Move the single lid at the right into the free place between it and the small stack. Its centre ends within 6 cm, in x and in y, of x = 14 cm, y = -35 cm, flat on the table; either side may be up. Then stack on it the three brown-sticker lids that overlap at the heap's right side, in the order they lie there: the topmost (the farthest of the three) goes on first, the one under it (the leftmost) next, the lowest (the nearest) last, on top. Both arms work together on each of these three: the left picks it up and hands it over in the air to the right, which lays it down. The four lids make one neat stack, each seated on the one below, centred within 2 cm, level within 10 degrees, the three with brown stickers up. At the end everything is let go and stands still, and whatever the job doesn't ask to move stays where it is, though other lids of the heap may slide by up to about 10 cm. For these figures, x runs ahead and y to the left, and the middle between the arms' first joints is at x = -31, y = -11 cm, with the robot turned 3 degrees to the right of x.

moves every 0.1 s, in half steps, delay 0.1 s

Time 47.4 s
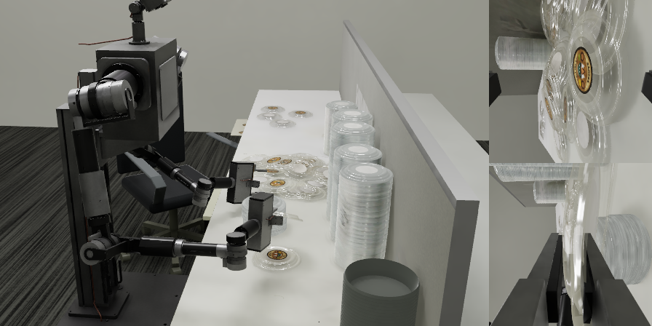C520 R527682639539518590494598483007e411681590 L523702758570525566490596474080e408676772

R498522476 L522504514
R500506496 L508500503
hold
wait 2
R500506498 L502508502501504508500
R500514498 L506516501499508514500
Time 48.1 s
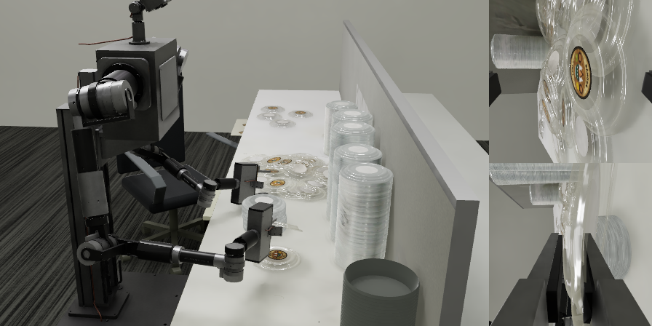C520 R526685637539518590494598483007e411680588 L526704760571527565487596475080e415679778

R500528498 L511520505497508514500e526514538
R500538498 L513522509499506512500e541518548
R498544496 L519512510501506506500
R498546498 L517508512
R500538498 L518504516e540510532
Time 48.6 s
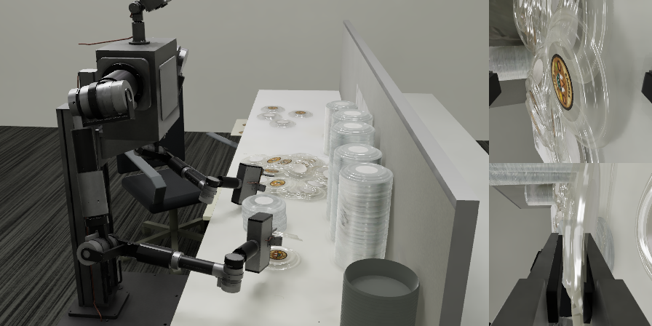C520 R526694635539518590494598483007e411680589 L529708762572533561478594474080e419681784

R500530500 L520498518e548512539
R500522500 L526492515
R500516500 L522494518
R500506500 L520496518
L520496518e539504530
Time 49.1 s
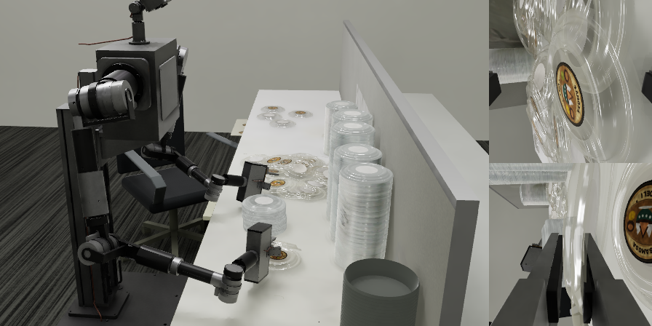C520 R526700635539518590493598483007e411680590 L534708766572533561478594474080e426683790

L513498511e535504525
L508496501
hold
hold
R497508494500500502540 L498488502508500495460
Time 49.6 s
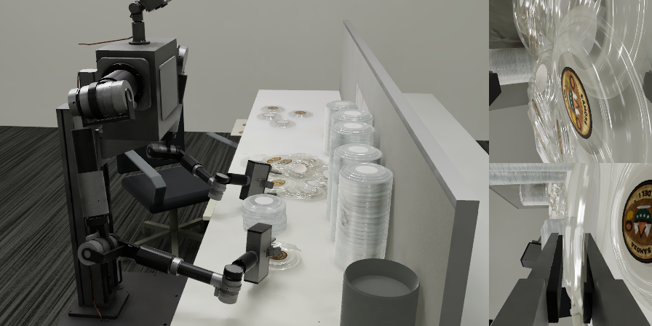C520 R526700635539518590493598483007e410680589 L536708769571533562478594475080e430683793

R495514486498500502540 L496478502515498488460
R494514484496500502540 L498474502518498484460
R495510486494500503535 L501470506520500480460e532500517
R495506486494500503521 L503472510520500482470e533500523
R495506486492500503500 L507474513520500482487
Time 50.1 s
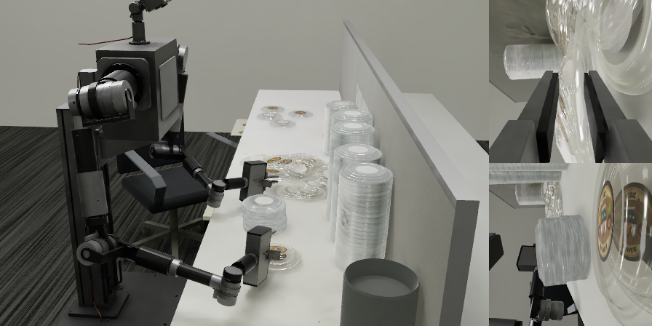C520 R525702632539521590492598480082e410680588 L535700770574511566493599491004e434683795

R495506486492500503500 L508478515517500486500
R495504486494500503500 L508484517513500491500
R492508479494500503500 L508490515506500495500
R487512471 L507494513
R484506463 L502478504504500496498
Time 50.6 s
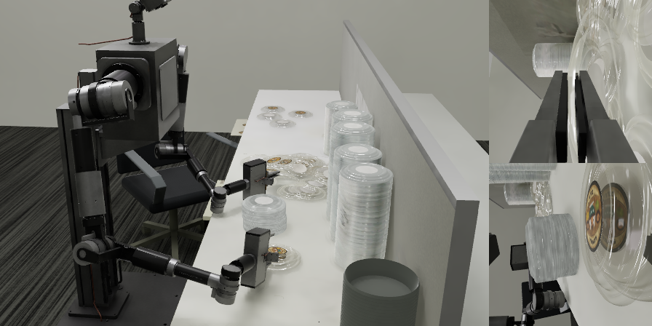C520 R523704628538527589490596475082e408679584 L537697773575501567500600499003e438683798

R484498459 L498462496509500491498
R486484461 L497452490511500487498
R486472465 L497450488513500487498
R492480481 L499472492507500493498
R497496494 L500494498
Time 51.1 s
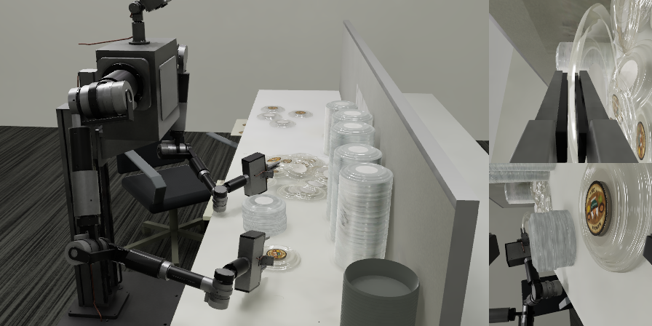C520 R519700619538527588490596475082e406678580 L537686772574488566510599507003e440683799

hold
hold
R503478508498500500488 L499486488502508498498
R503456514498500500488 L498474476502516496498
R508418539 L491456449505532493498
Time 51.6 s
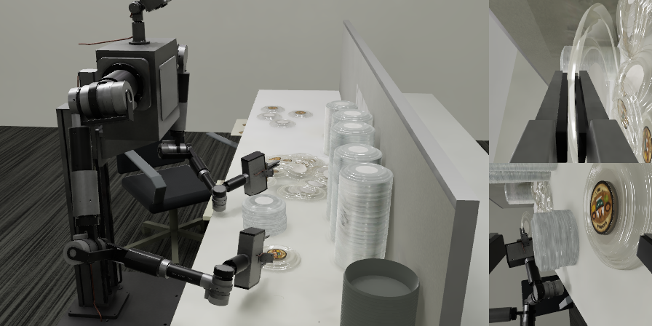C520 R519696621538528588490596474071e407678580 L537684769577487562511599507003e439683803

R512392561502500500500 L486442427509546493498e465504550
R517384591504500502500 L483440411509554493498e460502558
R524388612504500504500 L480448408511556493498
R528404634506498503500e556518571 L480456402513560493498
R531418648508498503500e562518590 L479462398513562493498e502490574
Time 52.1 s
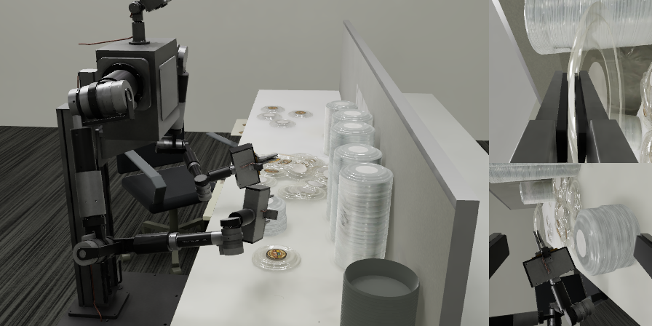C520 R524670645537527589486596477071e413679587 L533670745596477516522597508003e437683817

R534426657508500503500 L479466396513562493498e503486568
R533430661509500505500 L478476402516560494498
R528438652509500505500 L480476406516556494498
R526442638508500503500 L483476409514554495498e543478550
R518458599506500503500e536492575 L487482435510540495498e515488531
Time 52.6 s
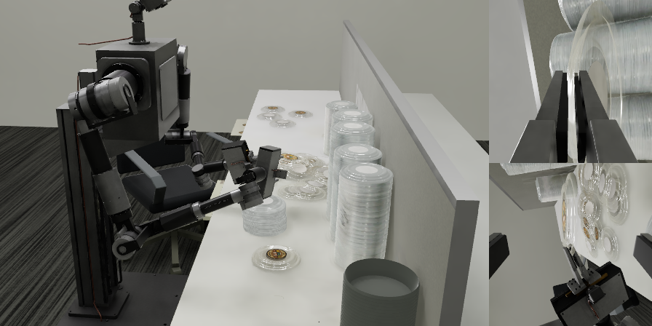C520 R533654684537522590480597484071e426681608 L527662717587474459531595505003e444679833

R511472565e524492556 L494488464506522497498
R507484529 L498494482502510500498
R503494508 L500496496
hold
hold
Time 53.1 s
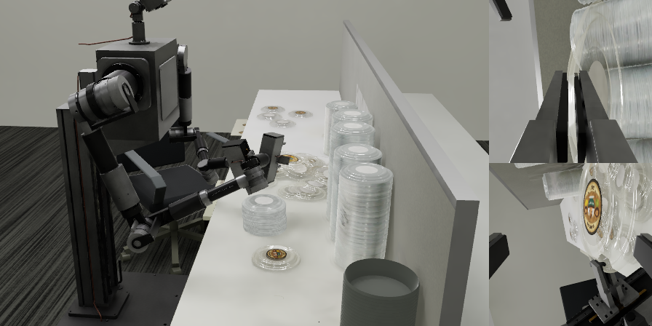C520 R534650692537521591480597485071e429680618 L527660713582473450533594505003e447677837

hold
R500510504508500497477
R501522508516502494477
R499544512527504493492
R498556516535504490500
R502556522537504492500
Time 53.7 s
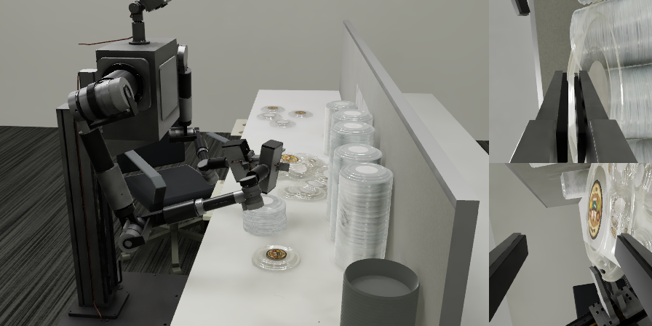C520 R535658695539498592488599507049e422681625 L527660713582473450533594505003e447677837

R507544527537506490500
R512518535533506491500
R516498539529504491500
R516490535523504492500
R515490529517502494500e514494517
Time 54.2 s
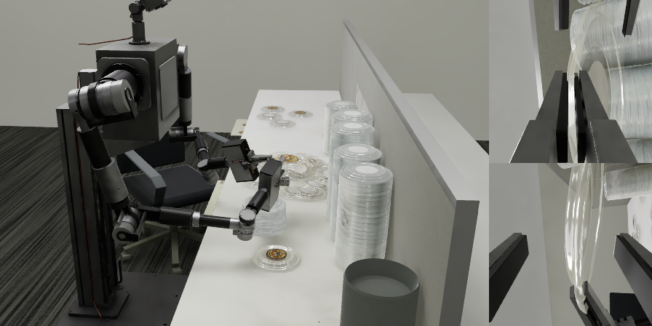C520 R538662703542472586497595532048e417679637 L527660713582473450533594505003e447677837

R508494517510500497500e510500497
R501500506
hold
hold
hold
R500500500500502500460
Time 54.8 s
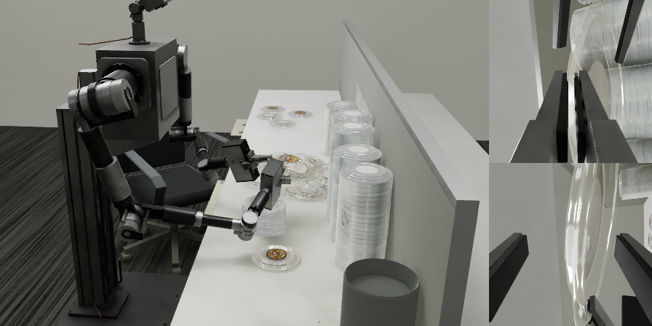C520 R539660705541468585498593536048e419678639 L527660713582473450533594505003e447677837

R500500500500502500460
R500500500500500500476
R500500500500500500489
R500500500500500500493
R502500500500500500493
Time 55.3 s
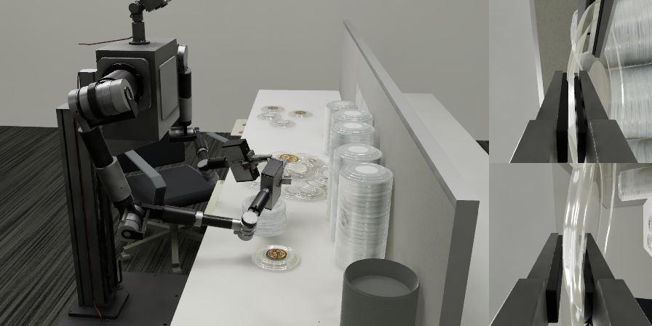C520 R539660705542468585498593536008e419679638 L527660713582473450534594505003e445676839

R500500500500500500493
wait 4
L490504517500500500540
L477508534500500500540
R496504480494500501493 L466514556500498502540e438492545
R492508463488500501493e492516445 L461516572498496504540e419488553
R484514427478498502493e487522411 L470516581495492511527
R476520400470496503493 L480510580491490513508
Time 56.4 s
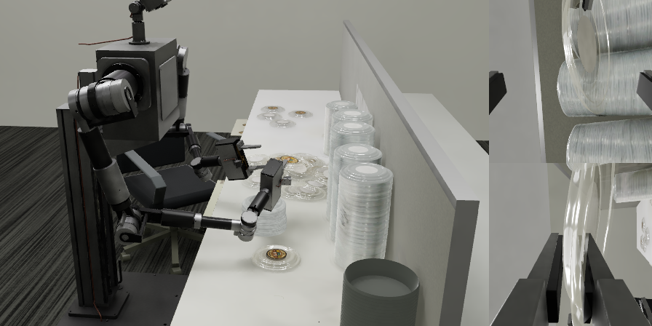C520 R537661697541476588498596528007e417680628 L519663727585475453529596502079e433674847

R476522384466498501493 L488504578488488515500e427484532
R476524380464498502493 L492504575488488517500e416484525
R475526378466498501493 L494506563491488515500
R475526378466498501493e490494406 L497502547493490511500
R478536380470500503493e488492421 L498502524496496504500
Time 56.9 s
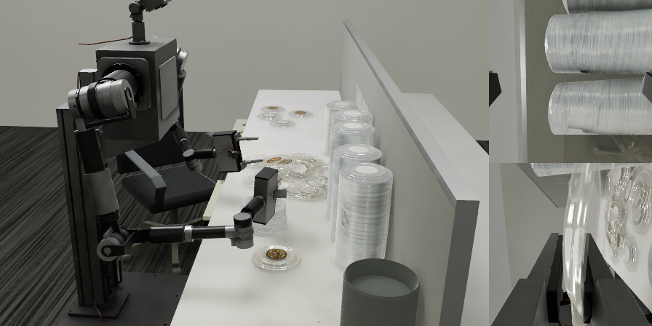C520 R530667667539504592495600497007e414682602 L517663745592482464516598493080e420670855

R482544381476500502493 L499500506e474498497
R483558391484500502493 Le471502491
R485564397490500501493
R490556423494500501493
R494540446
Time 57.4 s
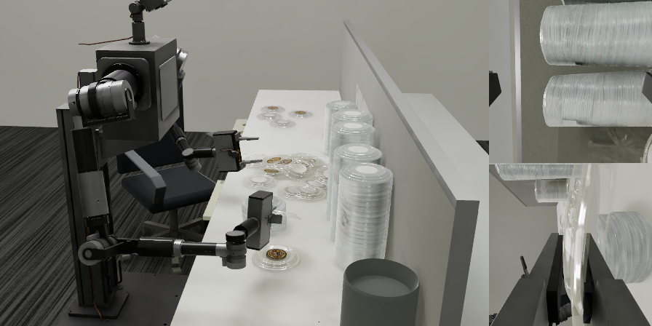C520 R527681639539517590494598484007e410680587 L517664746592483464515599493080e416669855

R498520476
R499506494 Le485500493
Le485500495
hold
hold
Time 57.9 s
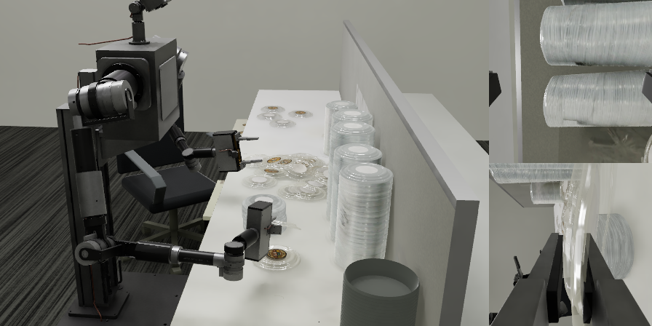C520 R526684637539517591493598484007e410679585 L517664746592483464516599493080e415669855

hold
R502518498
R502536496
R501556492
R501570492
R502556496
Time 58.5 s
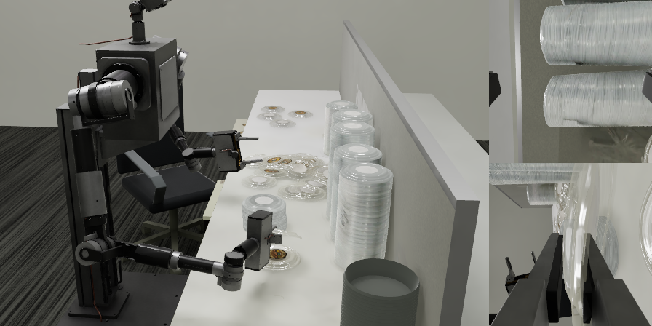C520 R526694635539518590494598483007e410680585 L517664746592483464516599493080e415669855

R500536500
R500516500
hold
hold
hold
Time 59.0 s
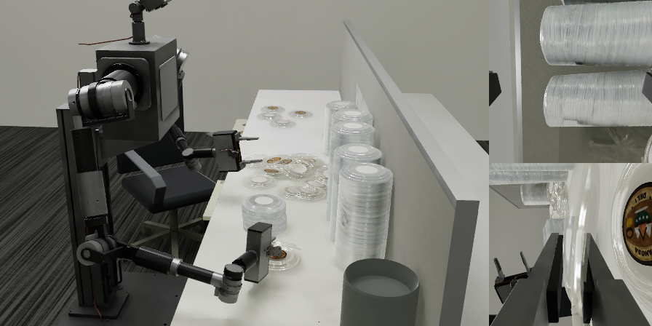C520 R526700635539518590493598484007e410680586 L517664746592483464516599493080e414669855

hold
R497506494498500500540
R493514487498500502540
R492514485496500502540
R495510486494500503535
R495508486494500503521
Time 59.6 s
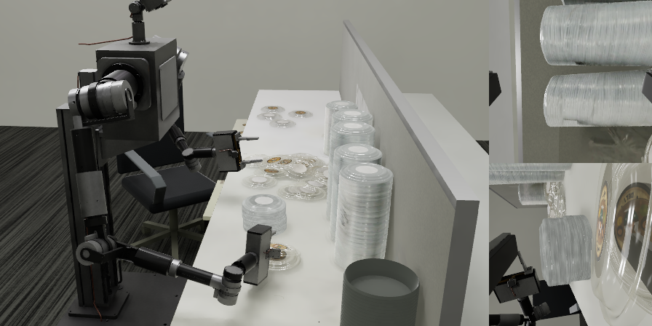C520 R525701633538520590493598481077e410679585 L517664746592483464516599493080e414669855

R495506486494500503500
R495504486492500503500
R495504486492500503500
R492508477494500503500
R487512469
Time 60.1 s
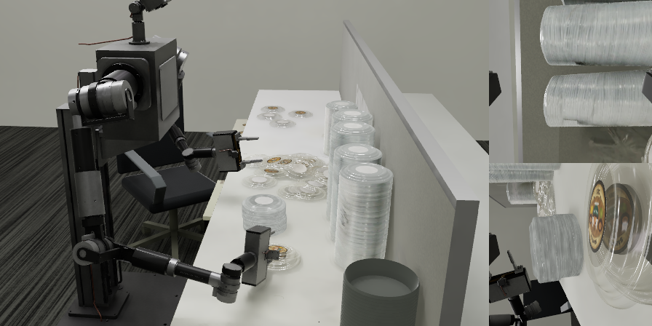C520 R524702629538526589491596475082e408678581 L517664746592483464516599493080e414669855

R484506463
R484500459
R484484463
R487472467
R487456469
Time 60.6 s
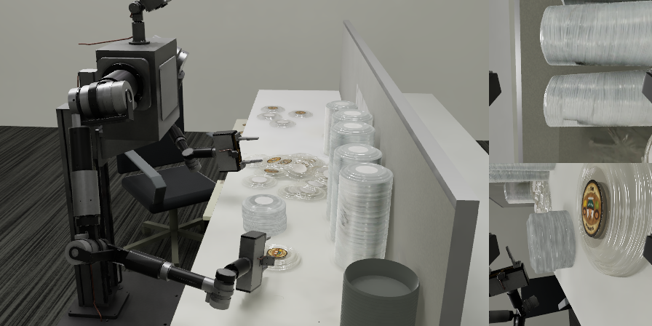C520 R519699619538527589491596475082e405676576 L517664746592483464516599493080e414669855

R489446471
R489442471
R489442471
R492468483e497498494
R497492494e503502506
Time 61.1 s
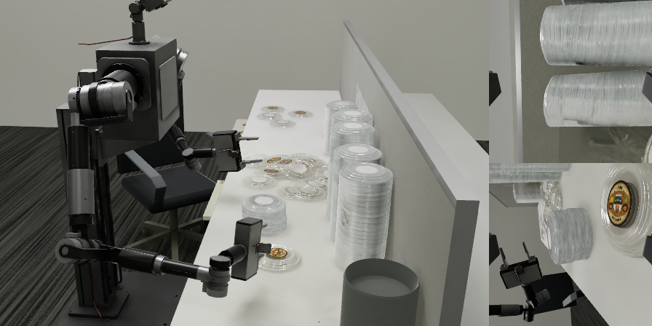C520 R517687613538527588491596474082e403674571 L517664746592483464516599493080e414669855

hold
hold
hold
hold
hold
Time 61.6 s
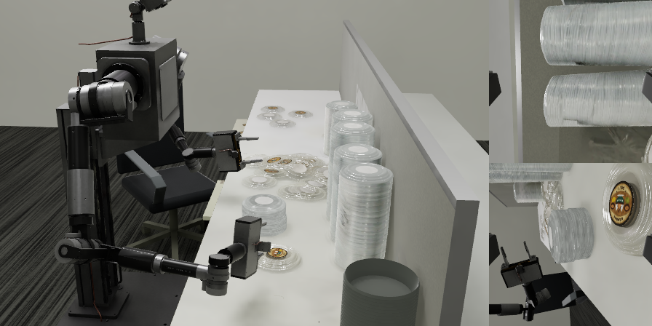C520 R517687613538527589491596474082e403674572 L517664746592483464516599493080e414669855

hold
hold
hold
hold
hold
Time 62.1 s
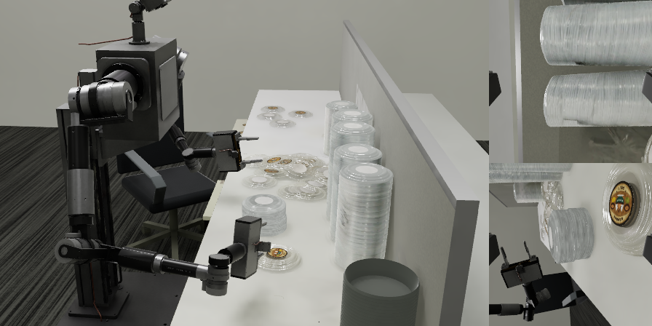C520 R517687613538527589491596474082e403674572 L517664746592483464516599493080e414669855

hold
hold
hold
hold
hold
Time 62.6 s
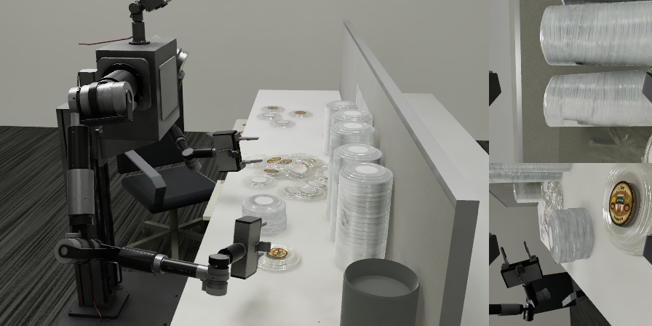C520 R517687613538527589491596474082e403674572 L517664746592483464516599493080e414669855

done
